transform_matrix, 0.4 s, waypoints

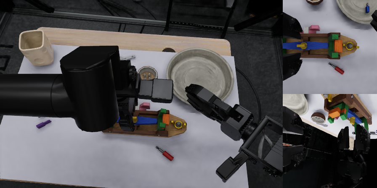R 415 -92 203, 62 75 -24, 5 27 96, 26. L 368 64 122, -1 -15 -99, -100 4 0, 33. Camera 155 21 759, 41 3 -91, 7 -100 0
right matrix: -0.784 0.049 0.619 0.415 0.608 0.266 0.748 -0.092 -0.128 0.963 -0.238 0.203; gripper: 0.026
left matrix: -0.041 -0.999 -0.010 0.368 -0.987 0.042 -0.155 0.064 0.155 0.003 -0.988 0.122; gripper: 0.033

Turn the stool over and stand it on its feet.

right matrix: -0.784 0.050 0.619 0.415 0.608 0.264 0.748 -0.091 -0.126 0.963 -0.237 0.203; gripper: 0.025
left matrix: -0.030 -0.999 -0.018 0.369 -0.965 0.033 -0.258 0.084 0.259 0.009 -0.966 0.097; gripper: 0.034
